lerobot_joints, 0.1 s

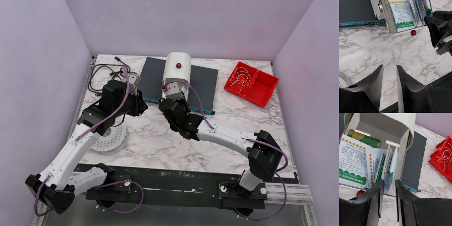R joints 59 95 72 -8 55 5, 336 -9 223, 95 0 -32, 12 -93 36, 20. L joints -27 61 66 -39 6 -15, 269 147 275, 69 -46 -56, -36 -89 28, 20. Camera -143 15 1004, 46 3 -89, 6 -100 0
{"right_j1.pos": 59.2, "right_j2.pos": 95.4, "right_j3.pos": 71.8, "right_j4.pos": -8.0, "right_j5.pos": 54.7, "right_j6.pos": 5.3, "right_grip.pos": 23, "left_j1.pos": -26.6, "left_j2.pos": 60.7, "left_j3.pos": 66.1, "left_j4.pos": -39.4, "left_j5.pos": 6.1, "left_j6.pos": -15.1, "left_grip.pos": 24}

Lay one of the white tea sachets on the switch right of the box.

{"right_j1.pos": 59.1, "right_j2.pos": 95.4, "right_j3.pos": 71.8, "right_j4.pos": -8.0, "right_j5.pos": 54.7, "right_j6.pos": 5.3, "right_grip.pos": 18, "left_j1.pos": -26.6, "left_j2.pos": 60.7, "left_j3.pos": 66.1, "left_j4.pos": -39.4, "left_j5.pos": 6.1, "left_j6.pos": -15.1, "left_grip.pos": 23}
